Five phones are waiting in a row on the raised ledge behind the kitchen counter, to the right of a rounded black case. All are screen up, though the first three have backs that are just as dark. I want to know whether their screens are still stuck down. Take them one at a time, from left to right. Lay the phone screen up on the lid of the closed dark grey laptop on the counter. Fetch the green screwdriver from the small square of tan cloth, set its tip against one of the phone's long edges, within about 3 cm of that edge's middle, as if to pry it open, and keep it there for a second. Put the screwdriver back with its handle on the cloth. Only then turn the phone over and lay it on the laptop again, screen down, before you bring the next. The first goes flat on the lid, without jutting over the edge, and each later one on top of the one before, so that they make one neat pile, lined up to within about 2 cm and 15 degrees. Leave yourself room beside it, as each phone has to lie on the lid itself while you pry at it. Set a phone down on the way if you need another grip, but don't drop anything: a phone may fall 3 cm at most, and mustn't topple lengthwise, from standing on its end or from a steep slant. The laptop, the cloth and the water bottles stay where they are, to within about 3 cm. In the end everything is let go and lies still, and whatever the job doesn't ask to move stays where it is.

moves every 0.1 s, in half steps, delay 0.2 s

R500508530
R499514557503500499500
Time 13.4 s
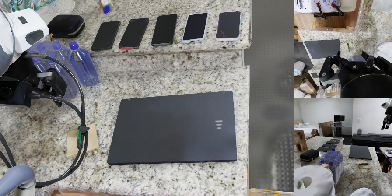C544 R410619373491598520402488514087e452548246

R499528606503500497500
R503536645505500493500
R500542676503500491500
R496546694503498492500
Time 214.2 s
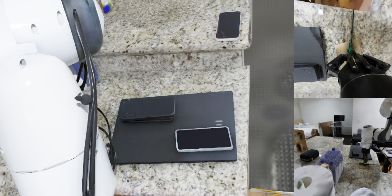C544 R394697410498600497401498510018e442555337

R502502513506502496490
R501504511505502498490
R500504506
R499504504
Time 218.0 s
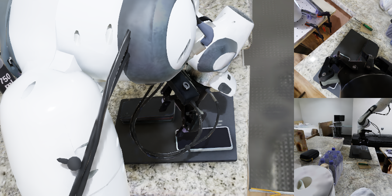C544 R471679395436576486460483590087e473548324

R641522496473558548500
R632520503474554544500
R600512509479542535500
R575504515486532529500
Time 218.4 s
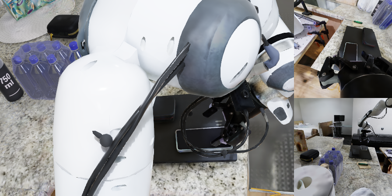C544 R497684388418557500496493600087e491559329

R539496522493520521500
R514488526497512514500
R500484525501506511500
R494480523501504509500
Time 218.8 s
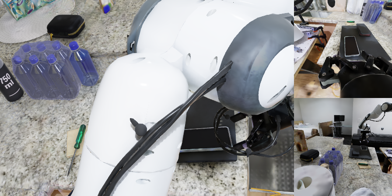C544 R507686387414550507508500600087e500567331

R493480521502504507500
R493482519502504507500
R495488515502504505500
R497492509
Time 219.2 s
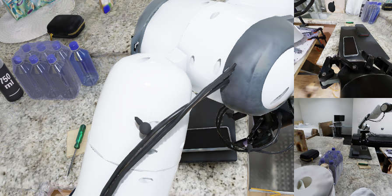C544 R507685389413548508509501600087e500568331

R498498506
hold
hold
hold
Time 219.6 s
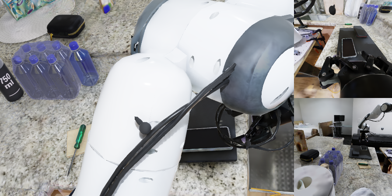C544 R507684390412547509510500599087e500568331

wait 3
R484520503
R466542505
R458556505
R454564503
R466548499
R480530497
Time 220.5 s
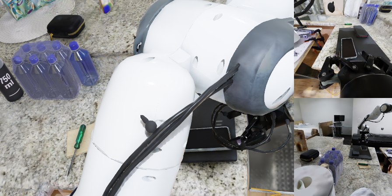C544 R503688392411545509511501599087e501570333

R493514495504498495500
R499506496504498495500
R500506494504500495500
R498504493
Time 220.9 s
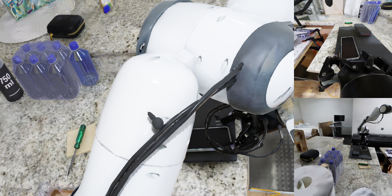C544 R500692392411545508510502599087e501572334

R496502492
R496498494
R497494497
R499494497
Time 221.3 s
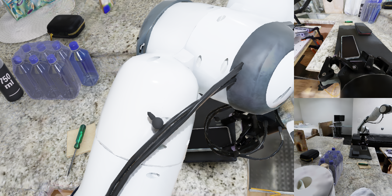C544 R500694392412546509510500599087e501572334

R500494500
hold
hold
hold
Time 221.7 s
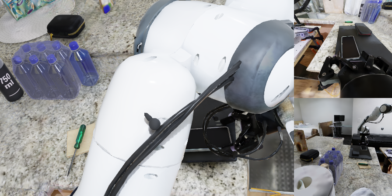C544 R500693392412546509510500599087e500571334

hold
hold
hold
R500502500500500500460
R500502500500500500460
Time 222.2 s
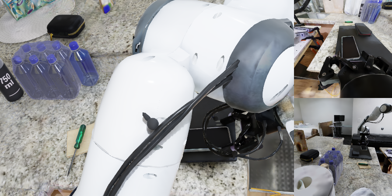C544 R500693391412547509510500599087e500570334

R500502500500500500460
R500502500500500500460
R500502500500498500460
R500502500500498500460
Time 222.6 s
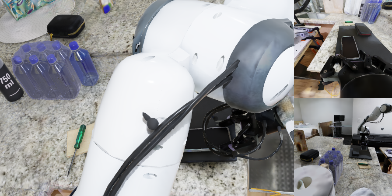C544 R500693391412547509510500599072e500570334

R500502500500498500460
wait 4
R527500497
R551500494500500500490
R571500491
R580500488499502502490
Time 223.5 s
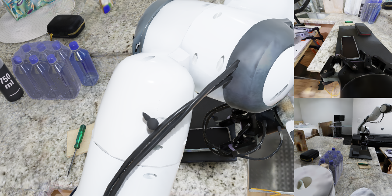C544 R501693392412547509511500599072e501571334

R561500487
R541500491
R522500493
R513500494
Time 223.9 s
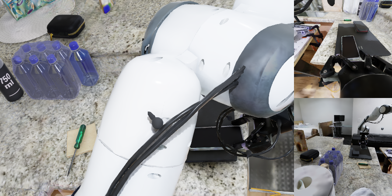C544 R509693391413548511513500599072e503572333

R510500495499496502516
R510500495499496502516
R508500494499498502516
R506500496499500502510
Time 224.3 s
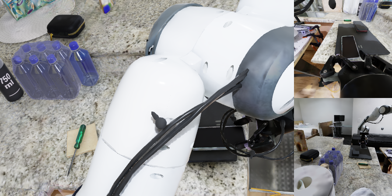C544 R510693391413547511512500599075e504574333

R503498497
hold
R497496501
R495496502
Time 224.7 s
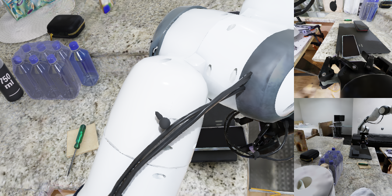C544 R512693390412547510512500599088e505575333

R495498502
R497498501
hold
R500514500
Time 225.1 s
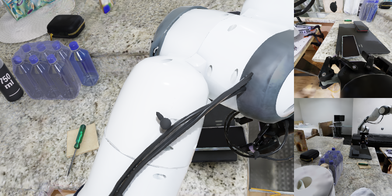C544 R511693390412547510511500599088e505575333

R501530498
R500530500
R502528501
R503522503
R506516506
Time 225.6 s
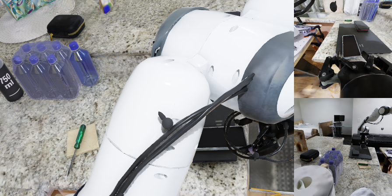C544 R511695390412546510511501599088e505575334

R506512506
R506510506
R505508504
R501506503
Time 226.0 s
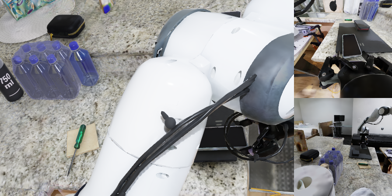C544 R511696390412546510512501599088e506576334

R500504500
hold
hold
hold
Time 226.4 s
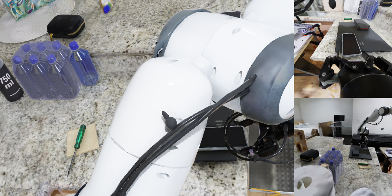C544 R511697390412547510512500599088e506577334

hold
hold
R500500500499500502460
R500500500499500502460
R500500500499500502460
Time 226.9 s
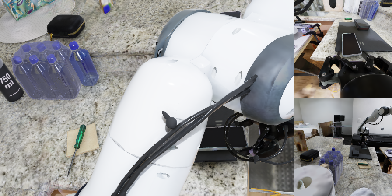C544 R511697390412547510512500599086e506577334

R499498502499500502460
R499498502499500502460
R499498502499500502460
R499498502499500502460
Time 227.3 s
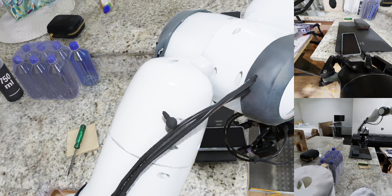C544 R511697390412547510512500599073e506577334

hold
hold
hold
hold
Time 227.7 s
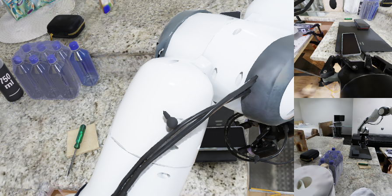C544 R511697390412547510511500599073e506577334

R500492500
R500484500
R497464501
R496444501
R485416506504498499490
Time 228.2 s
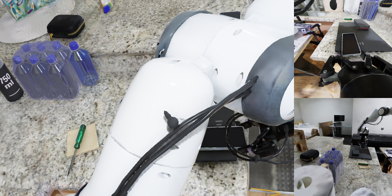C544 R511697390412546510511500599073e506577334

R478394509509496499490
R461376514525488496490
R448368516537480496490
R431368516559470495490
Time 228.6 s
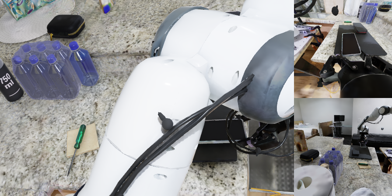C544 R511687393411545510509496600073e504573333

R420372517574464494490
R411380520591456493490
R405386524602454493490
R400400527615448493490
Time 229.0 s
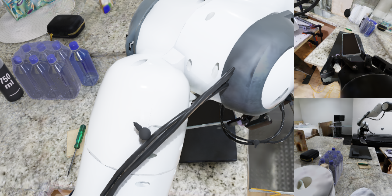C544 R503670399411545508490464593073e498564329

R397414528623446494490
R396438532632444493490
R395458534636444492490
R398478537639444491490
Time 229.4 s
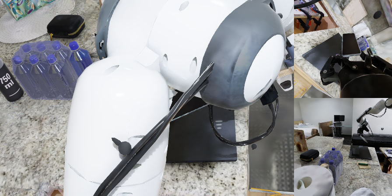C544 R491659405409542508470424558073e493558326

R400490537641444490490
R405494537641446490490
R408496538639448489490
R414500536635452490490
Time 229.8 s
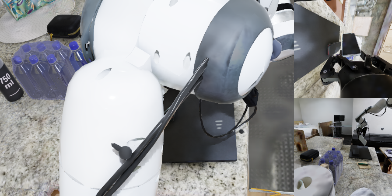C544 R476655412408538507461409486073e490556326

R420504536629456489490
R427508534619460493490
R432514531611464492490
R442518527596470493490
